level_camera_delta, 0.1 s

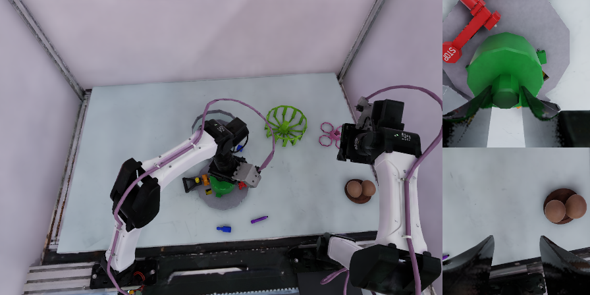R 363 708 368, 8 86 50, 99 0 -16, 47. L -4 832 364, 23 96 -13, -49 0 -87, 28. Camera 923, -1 87 49, 100 1 0

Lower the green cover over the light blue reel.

R500500500500500500501 L480520484490508511488
